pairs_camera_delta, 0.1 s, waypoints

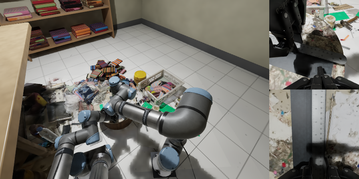R -129 148 951, 1 66 75, 93 -28 24, 26. L -144 218 901, 49 20 85, 64 58 -51, 0. Camera 846, 0 -66 -75

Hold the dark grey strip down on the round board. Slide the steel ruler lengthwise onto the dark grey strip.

R: position x=-10 y=+3 z=+6 rotation rx=+0.0 ry=+0.0 rz=+0.1 grip=-26 | L: position x=+0 y=+3 z=+0 rotation rx=-0.3 ry=+0.2 rz=+0.1 grip=-1
